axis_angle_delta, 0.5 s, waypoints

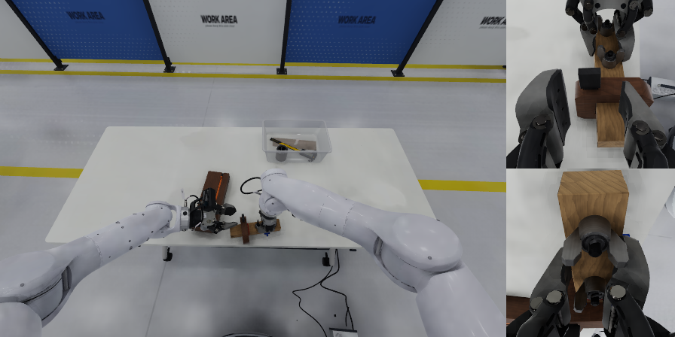R 438 -18 48, -3 8 -100, -99 -17 2, 37. L 443 89 106, 15 -96 -25, -98 -17 5, 42. Camera 174 14 808, 56 2 -83, 3 -100 -1

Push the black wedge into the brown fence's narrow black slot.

right position: 0.0 0.0 0.0; rotation: -0.83 -0.45 0.35 0.1; gripper: 0.0
left position: 0.1 1.0 0.8; rotation: 0.52 -0.18 0.83 0.4; gripper: 4.4
